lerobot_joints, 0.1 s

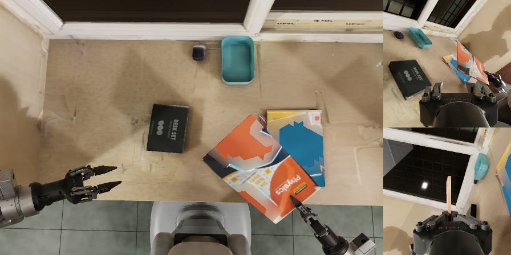R joints -131 53 42 98 85 -17 -70, 184 -264 168, 75 66 9, 21 -10 -97, 6. L joints 147 -31 -82 -118 -69 27 59, 243 230 250, 26 -88 -39, -63 -47 62, 54. Camera 293 4 905, 12 4 -99, 2 -100 -4
{"right_j1.pos": -131.4, "right_j2.pos": 52.9, "right_j3.pos": 42.5, "right_j4.pos": 98.3, "right_j5.pos": 85.5, "right_j6.pos": -17.4, "right_j7.pos": -69.7, "right_grip.pos": 6, "left_j1.pos": 146.6, "left_j2.pos": -30.9, "left_j3.pos": -82.3, "left_j4.pos": -118.1, "left_j5.pos": -68.7, "left_j6.pos": 26.8, "left_j7.pos": 59.4, "left_grip.pos": 53}

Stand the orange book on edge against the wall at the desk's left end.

{"right_j1.pos": -130.5, "right_j2.pos": 50.1, "right_j3.pos": 43.5, "right_j4.pos": 100.5, "right_j5.pos": 84.1, "right_j6.pos": -18.6, "right_j7.pos": -69.3, "right_grip.pos": 0, "left_j1.pos": 148.6, "left_j2.pos": -25.5, "left_j3.pos": -80.0, "left_j4.pos": -115.4, "left_j5.pos": -72.9, "left_j6.pos": 23.3, "left_j7.pos": 60.5, "left_grip.pos": 52}
